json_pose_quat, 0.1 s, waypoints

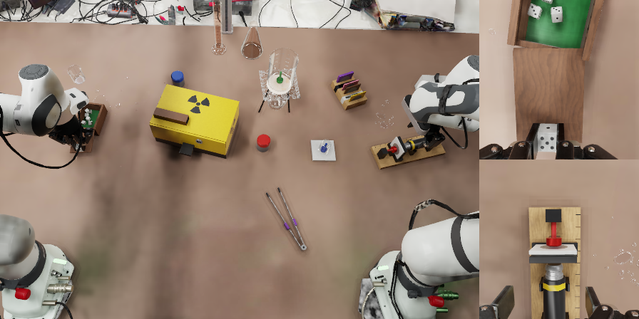R 419 -611 126, 0 0 -100, 96 26 0, 73. L 385 482 62, -8 1 -100, 7 -100 -1, 20. Camera -198 -30 1184, 44 -1 -90, 2 -100 2
{"right": {"position": [0.419, -0.611, 0.126], "rotation": [0.002, 0.607, 0.795, 0.001], "gripper": 0.073}, "left": {"position": [0.385, 0.482, 0.062], "rotation": [0.005, -0.999, -0.036, 0.040], "gripper": 0.020}}

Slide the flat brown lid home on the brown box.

{"right": {"position": [0.420, -0.611, 0.127], "rotation": [-0.001, 0.610, 0.792, -0.002]}, "left": {"position": [0.386, 0.486, 0.060], "rotation": [0.005, -0.999, -0.001, 0.044], "gripper": 0.000}}
